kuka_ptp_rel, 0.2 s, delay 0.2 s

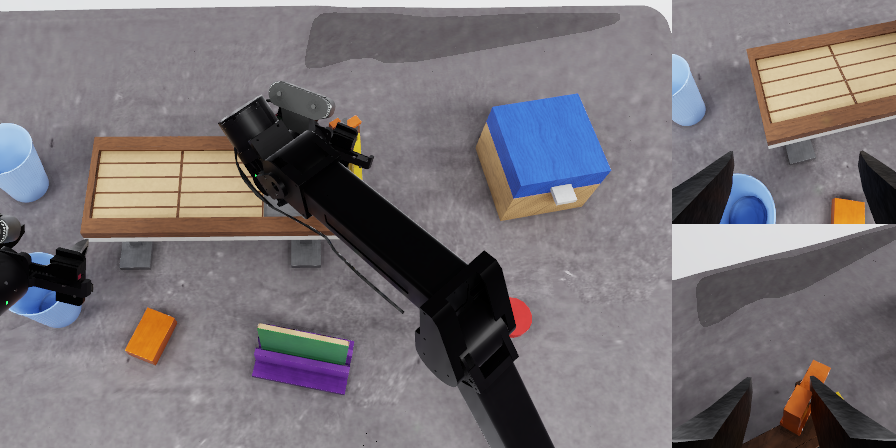R joints 40 135 123 -43 52 49, 525 -67 143, 76 -40 -51, -47 -88 0, 35. L joints -2 61 59 -40 9 9, 311 262 233, 73 -22 -64, -28 -96 0, 72. Camera -13 -14 928, 43 -6 -90, -6 -100 4

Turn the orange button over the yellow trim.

R: PTP_REL {A1 0.01, A2 0.22, A3 0.26, A4 -0.06, A5 0.00, A6 0.01}
R: GRIP(34.4)
